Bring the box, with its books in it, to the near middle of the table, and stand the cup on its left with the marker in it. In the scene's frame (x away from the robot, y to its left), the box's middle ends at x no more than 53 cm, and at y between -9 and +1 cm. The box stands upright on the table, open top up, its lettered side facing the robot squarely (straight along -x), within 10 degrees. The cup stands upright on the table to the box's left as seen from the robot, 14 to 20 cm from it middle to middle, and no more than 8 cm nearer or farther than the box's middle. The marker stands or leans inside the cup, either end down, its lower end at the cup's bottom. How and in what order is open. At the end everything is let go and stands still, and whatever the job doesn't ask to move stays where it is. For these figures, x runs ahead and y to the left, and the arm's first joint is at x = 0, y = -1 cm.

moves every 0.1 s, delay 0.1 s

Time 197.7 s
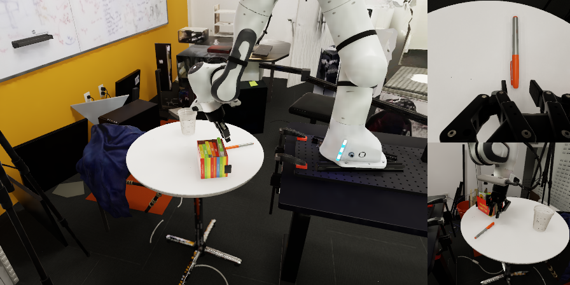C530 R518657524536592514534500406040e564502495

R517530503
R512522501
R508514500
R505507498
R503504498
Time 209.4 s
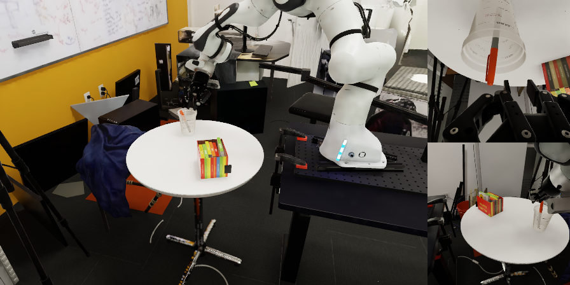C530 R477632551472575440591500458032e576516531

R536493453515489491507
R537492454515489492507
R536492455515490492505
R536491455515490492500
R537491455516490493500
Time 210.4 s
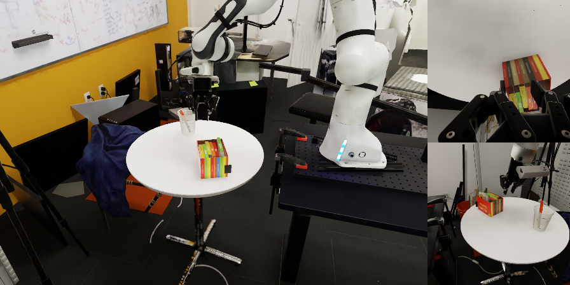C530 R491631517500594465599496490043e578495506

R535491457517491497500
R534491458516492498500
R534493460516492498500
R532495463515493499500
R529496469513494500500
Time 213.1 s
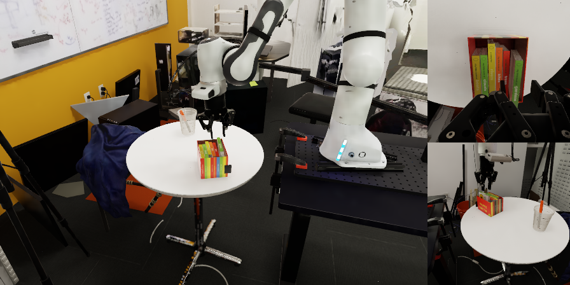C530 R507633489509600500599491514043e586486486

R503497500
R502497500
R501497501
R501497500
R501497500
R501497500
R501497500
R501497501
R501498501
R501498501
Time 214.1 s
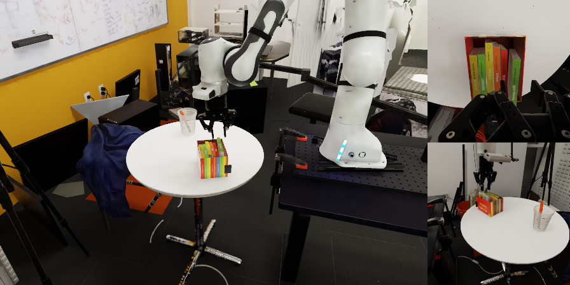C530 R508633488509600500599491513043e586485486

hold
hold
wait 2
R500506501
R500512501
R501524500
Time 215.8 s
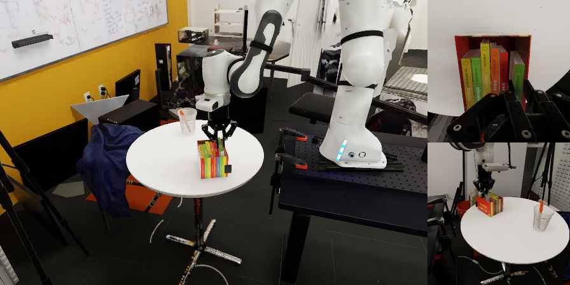C530 R509642488507600501599493513018e580489489

R497507502500500499484
R497507502500500499484
R497507502500500499484
R497507502
R497507502
R497507502
R497507502
R497504502
R497502502
R497496504
R497490507500502499490
R497485515500505499490
R497480524500509499490
R497480537500515499490
R497481546500519499490
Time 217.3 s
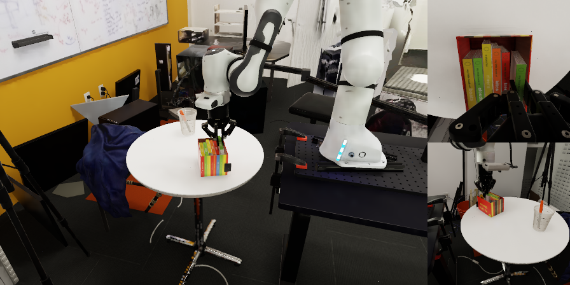C530 R509641491507600501599493508015e581488489

R497484537500516498490
R498488534499516498490
R497491529499515498490
R497492526498514499490
R496493522498512499490
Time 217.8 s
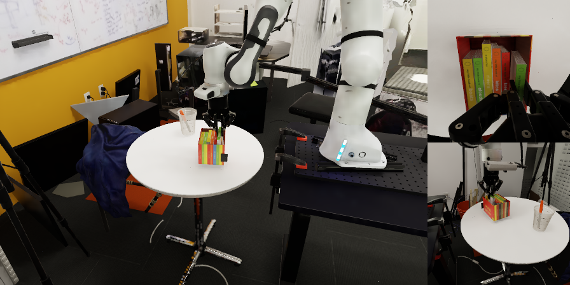C530 R509639505507600500599493489015e583488492

R496495519498510499490
R496496516498509498490
R495498514498508498490
R495498512498507498490
R494499512498506498490
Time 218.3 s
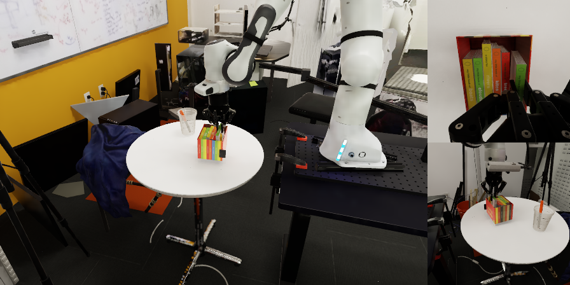C530 R509639511506600500597494478015e583488494

R495498509498505498490
R495499509498505499490
R495499509498505499490
R495499507498504499490
R494498506498503499490
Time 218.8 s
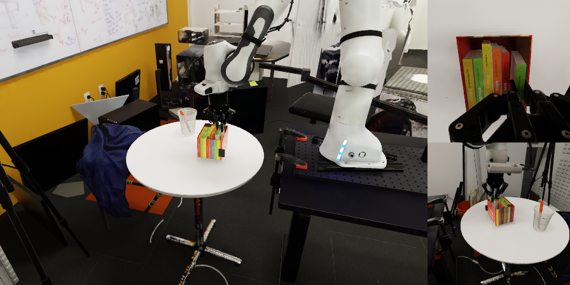C530 R510640514507600500596493474015e582489495

R494497504498503499490
R494497503498502499490
R494496503
R494496503
R495496503
R495496503
R495496503
R495496503
R495496503
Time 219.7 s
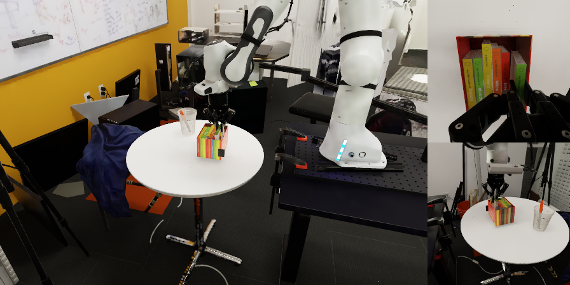C530 R509640515507600499596493473016e582489495

R496497502
R497498502
hold
hold
hold
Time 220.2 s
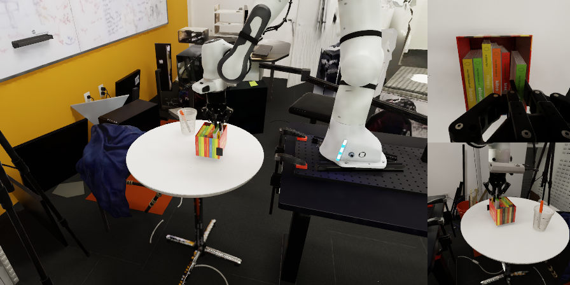C530 R508639515507600498595492471015e581489496

hold
hold
hold
hold
hold
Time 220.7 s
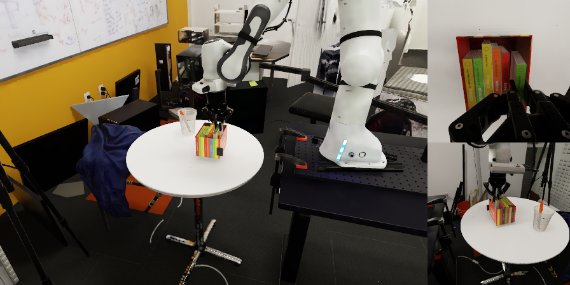C530 R508639515508600498596492472015e581490496

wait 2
R500503500
R500506500
R500511500
R500515500
R498515500
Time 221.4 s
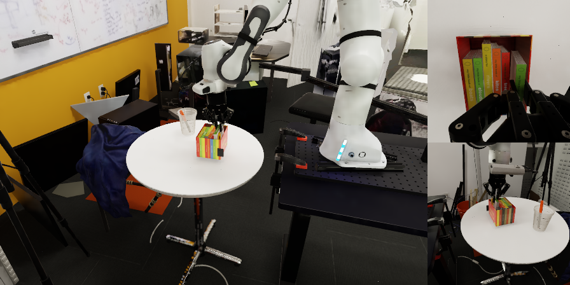C530 R509641515509600497596491472015e581490496

R497513501
R495509501501500502524
R496508501501500502524
R496508501501500502524
R497508500501500502516
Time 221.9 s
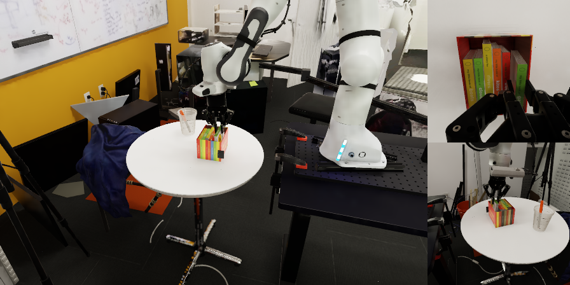C530 R509642515509600497595490472028e579491497

R499509500501500502507
R499509499
R500510499
R500510499
R500510499
R500509499
R500509499
R501508499
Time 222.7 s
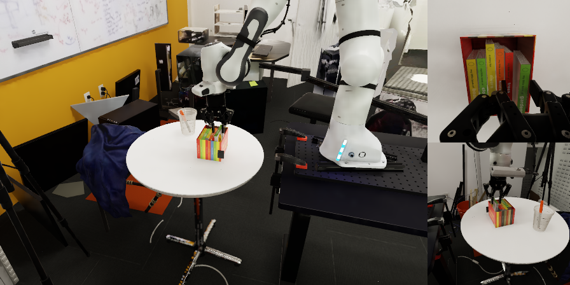C530 R508642515508600497595491471040e579491497

R501502499
R501496499
R498485502
R496474505501501500500
R488467515501504499500
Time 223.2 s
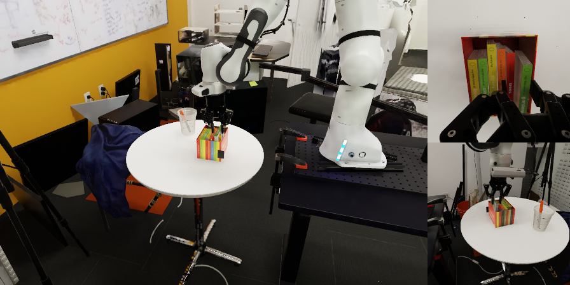C530 R507642516507600497595492471040e579491497

R483463524500506498500
R476470532499509497500
R473479536499510497500
R473489536498511496500
R480499524498509496500
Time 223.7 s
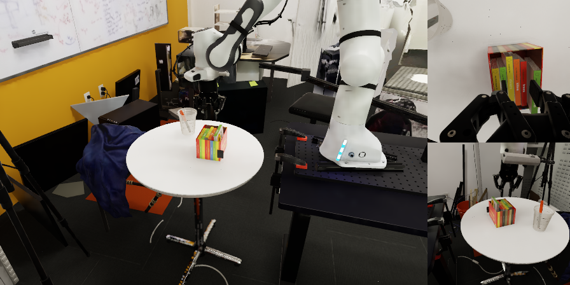C530 R500631525507600498594493466040e581490497

R478505523497510496500
R476506525497511496500
R471505530497512496500
R475504526498510496500
R474503527498510496500
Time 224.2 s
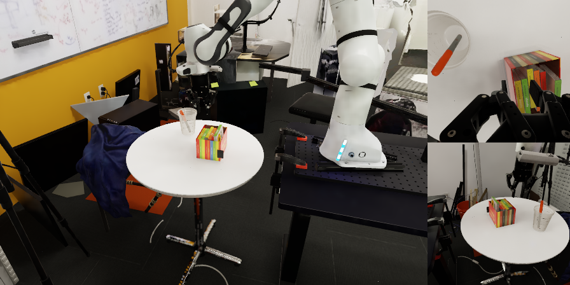C530 R491630538509600496589490456040e575496503

R472503528498511496500
R469502532497512496500
R474503526497511496500
R473504528497511496500
R472505529497511496500
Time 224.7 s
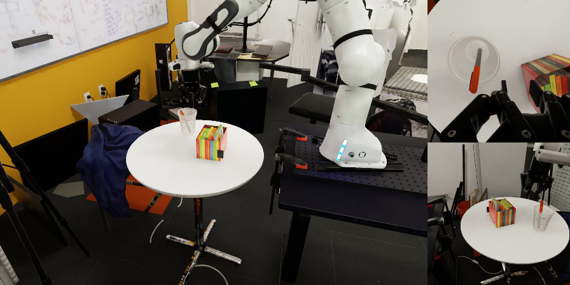C530 R482629550511599494584488448040e568504508

R468504532497512496500
R473504526498510497500
R472506527498511497500
R473507526497511497500
R474507525497510497500
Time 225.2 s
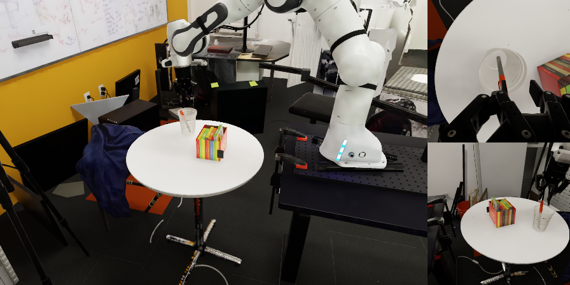C530 R473629561512599491578485440040e562515514

R476507523497509497500
R482507515498507498500
R485508511498507498500
R487508509498507498500
R489507508498507498500
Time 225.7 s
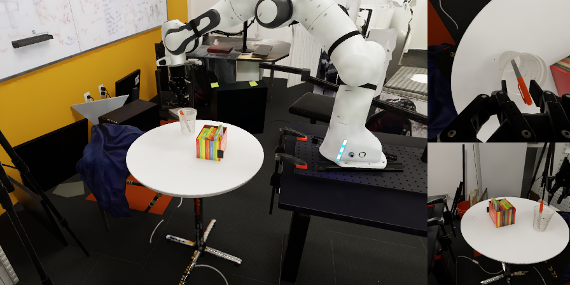C530 R467631568512599489574483435040e557527518

R490507508499506498500
R491507507499506498500
R493506505499505498500
R495507503499505498500
R497509501499504498500
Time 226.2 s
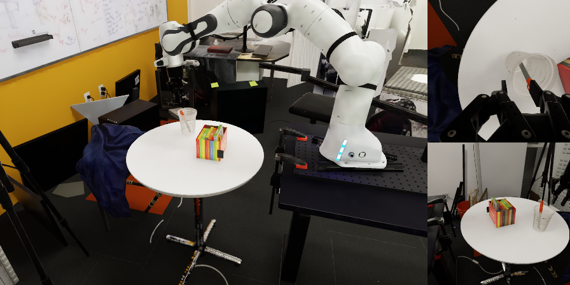C530 R464633571513598488572482433040e555534520

R498509500499504498500
R499507499499504498500
R500504499499504498500
R500502498499504498500
R501500498499504498500
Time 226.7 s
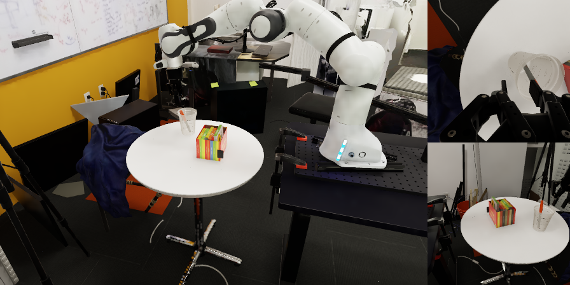C530 R463635572513598488571482432040e554538520

R501500498499504498500
R501501497499503498500
R501501497499503499500
R501501497499503499500
R501501497499503499500
R501501497499503499500
R501501497499503499500
R501501497499503499500
R502501498499503498500
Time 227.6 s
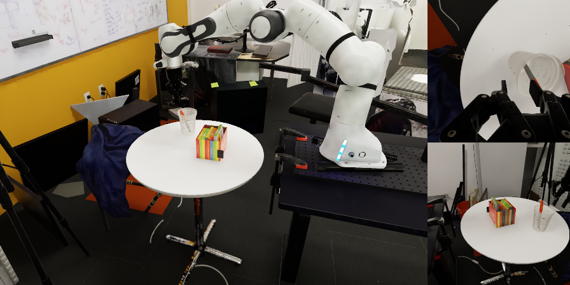C530 R462635572513598487571482432040e554538520

R502501498
hold
hold
hold
hold
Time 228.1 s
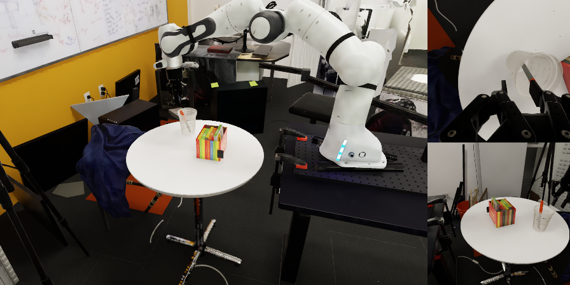C530 R463635571514598486569481431040e554539520

hold
hold
hold
hold
hold
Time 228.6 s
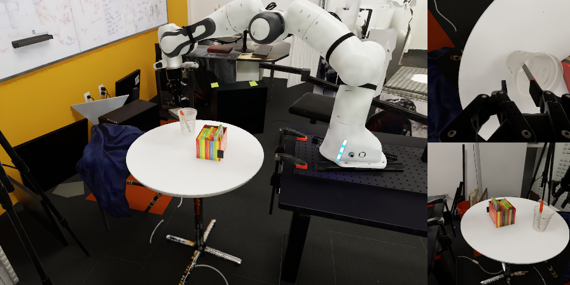C530 R463635571514598486569480430040e553540520

hold
R501507498
R503513497
R505526495
R506537493
R505537494
R504533495
R502521497
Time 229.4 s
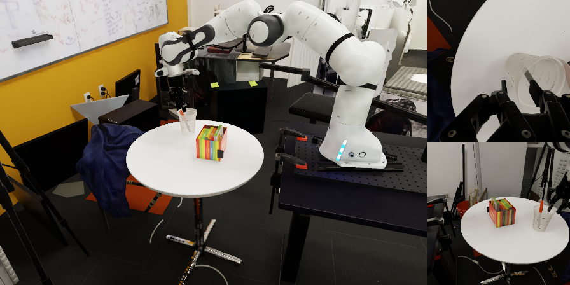C530 R465644569516598485569478431040e553542520

R500511499
R499504500502500502460
R499501501502500502460
R499501501502500502463
R500501500501500502473
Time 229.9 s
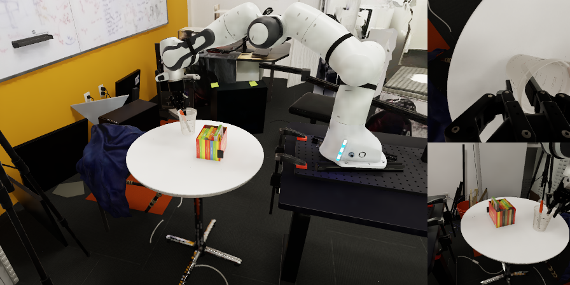C530 R465648569515598485568478430022e553543521

R500501500501500502482
R500501500501500502492
R500501500501500502493
R500501500501500502493
R501501500501500502493
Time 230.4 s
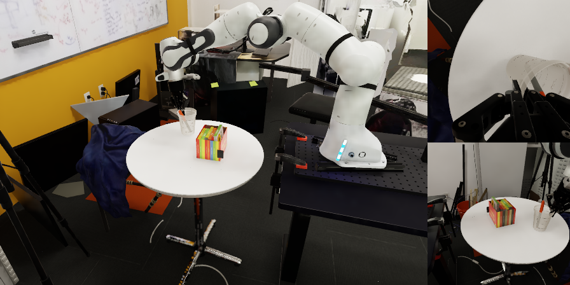C530 R465648569515598485569479430006e553543521

R502501499
R503502499
R503502499
R503502499
R503499499
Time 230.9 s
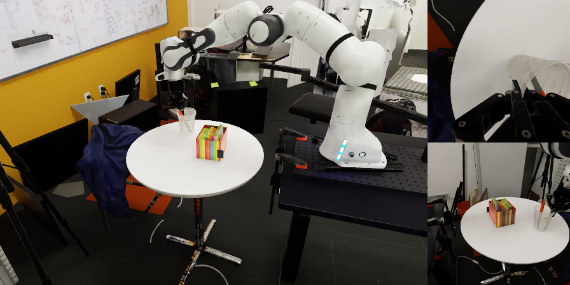C530 R464648569513598486569481430006e553542520

R503496499
R502490495
R501484492
R496480479
R492477467
R488482455
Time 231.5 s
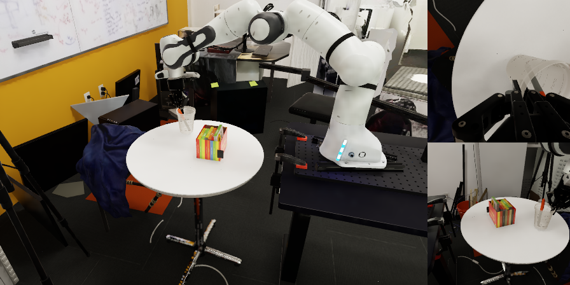C530 R463645568513598487569482430006e553539519

R487487448
R487492448
R490496448
R493497449
R495497449
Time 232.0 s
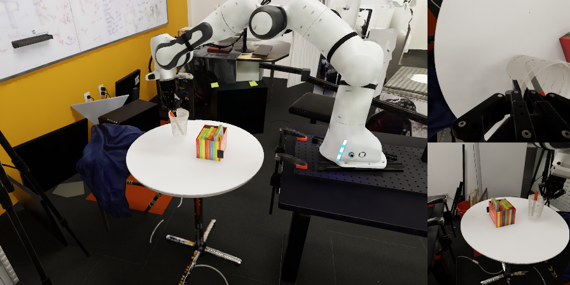C530 R457642550513598487569482430006e551534513

R498496463
R502495463
R505494460
R507494453
R507494462
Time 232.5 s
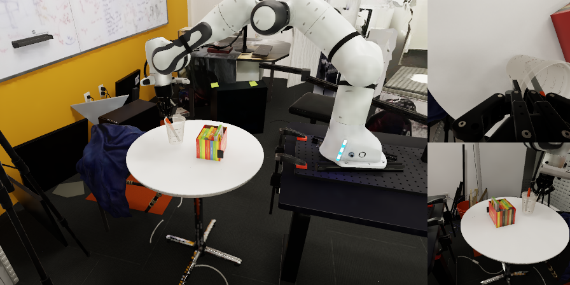C530 R455643536513598487569482430006e550530508

R511494460
R513494458
R516494453
R514494461
R517493459
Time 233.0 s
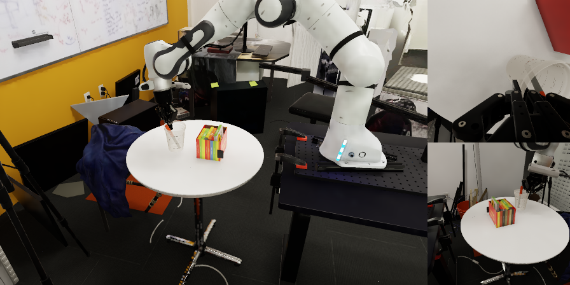C530 R456643522513598487568481430006e551523503

R520493458
R523493454
R519493464
R523492464
R527492464
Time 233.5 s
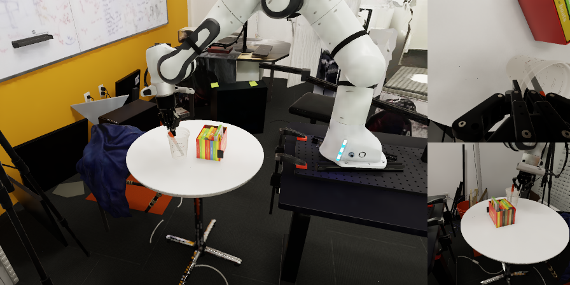C530 R462643508513598487568481430006e554516499

R532493460
R526493468
R529493467
R530493468
R532493468
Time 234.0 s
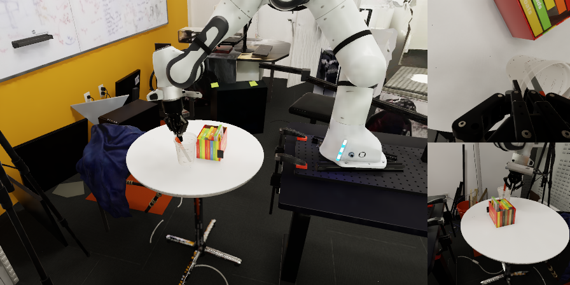C530 R470643497514598486568481429006e558509495

R529493471
R525493475
R520494478
R517494481
R514495483
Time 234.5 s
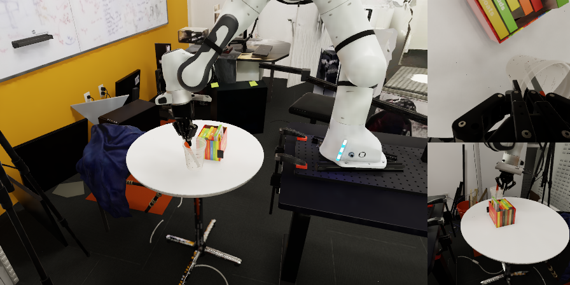C530 R479644490514598486568481429006e562504492

R511495484
R509494485
R506494487
R505495487
R505496487
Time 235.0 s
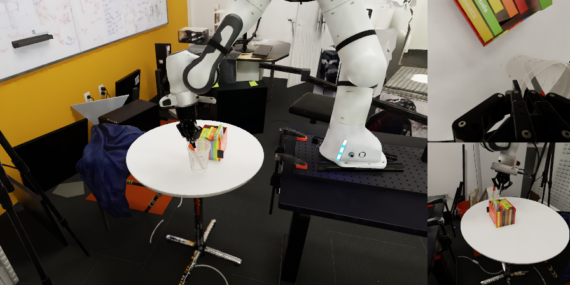C530 R483644487514598486568481429006e563502491

R505497487
R504496488
R502495490
R500494491
R499493492
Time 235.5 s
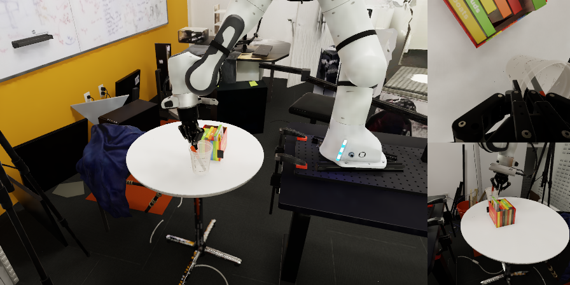C530 R484645486514598486568481429006e564501491

R499493492
R499493492
R499494492
R499494492
R500495493
R500496494
R501496495
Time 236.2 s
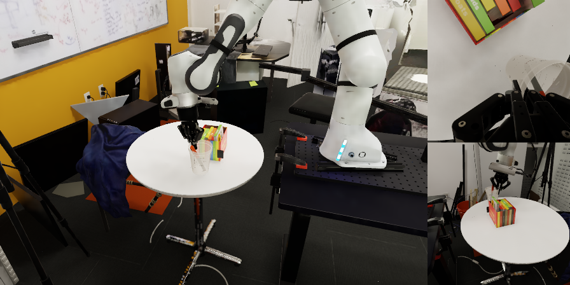C530 R484644485513598486568481429006e564501491

R500496495
R500496495
R500496495
R500496495
R500496495
R500497496
R501497497
R501499499
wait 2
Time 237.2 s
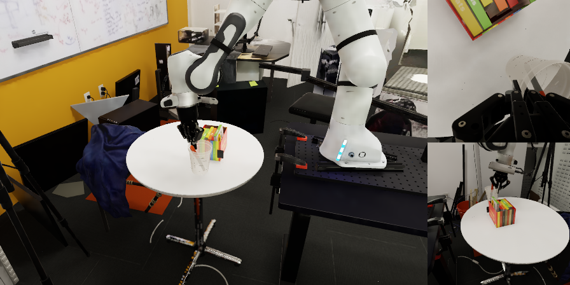C530 R484643483513598486569481430006e565500490

hold
R501503501
R501506501
R501511501
R500516501
R498517501
R497516502
R496514502500500500525
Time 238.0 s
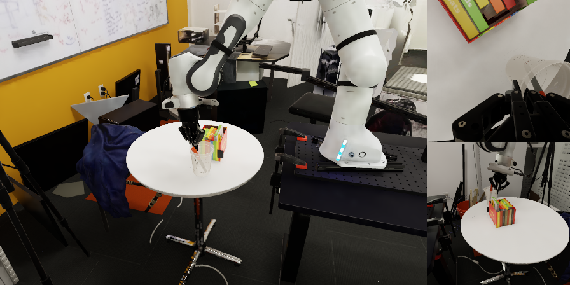C530 R485645483514598486569480430006e564501490

R495511502500500500525
R494509503501499501525
R494508503501499501516
R494508503501499501506
R495508503
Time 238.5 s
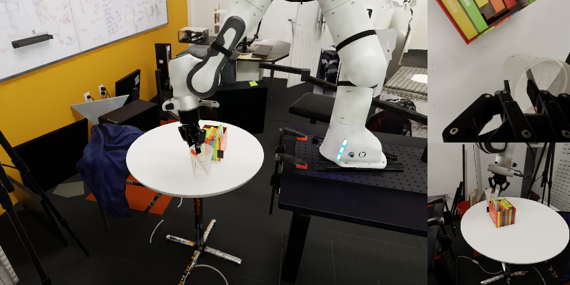C530 R485646483514598486569480430032e563502491

R495508503
R495508503
R495508503
R495508503
R495507503
R496506503
R495499504
R495492504
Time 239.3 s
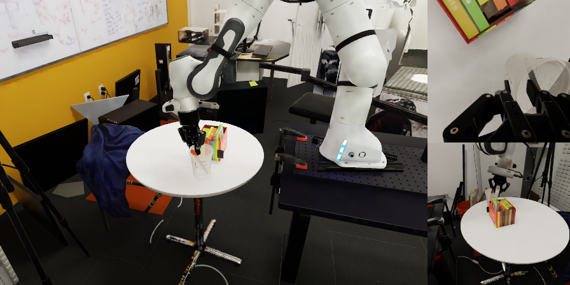C530 R485648483513598486569481430031e563502491

R493477506
R493463508
R495443509504499502511
R498427510506499504511
R502423509509500506521
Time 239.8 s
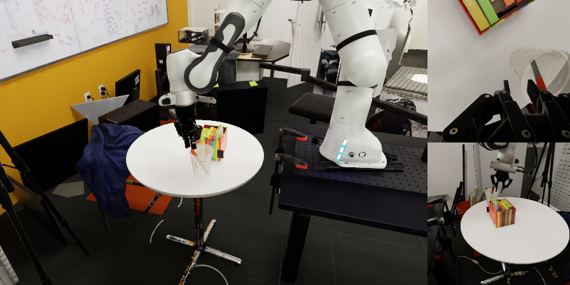C530 R480640484510599487570484430037e566499490

R508424506511500507513
R513441502510500505516
R517457501509500504507
R517475502506500501505
R515488503504500499500
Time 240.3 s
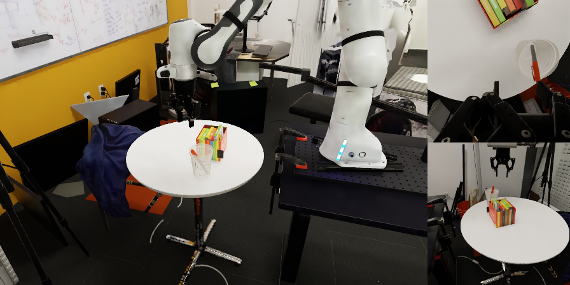C530 R478618486499600497571499429059e578489485

R512495504
R510497504
R508497504
R507496504
R507496504
